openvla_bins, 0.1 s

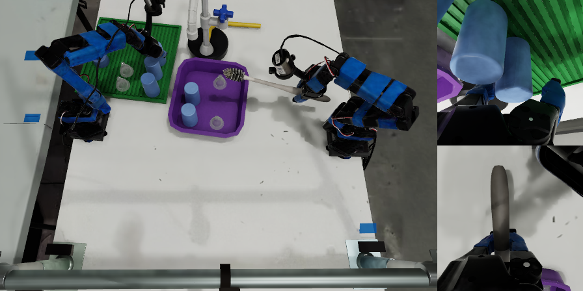R 202 -123 682, -20 17 96, -16 97 -20, 11. L -166 -265 737, 33 -7 94, -74 -64 21, 52. Camera 672, 2 -33 -94

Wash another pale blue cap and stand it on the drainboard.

128 128 128 128 128 128 0 128 128 128 127 127 127 120
